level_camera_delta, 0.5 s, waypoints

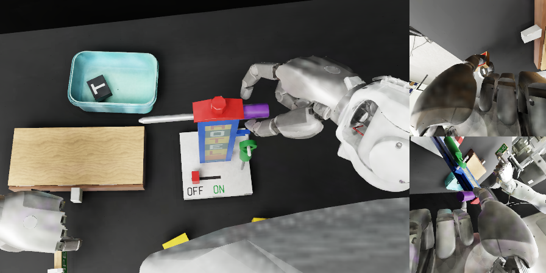R 68 623 243, -61 79 -5, 8 0 -100, 32, tips -47 -76 197, -45 -118 199, -24 -79 96, -4 -83 91, 16 -88 80. L -250 805 70, 6 100 -3, 98 -5 17, 9, tips -39 85 192, -41 102 192, -25 76 99, -5 79 94, 14 82 84. Camera 871, 0 95 31, 100 0 0

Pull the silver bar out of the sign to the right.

R501501500500500500499i500500500l500500500 L499502500500503500498t500500500
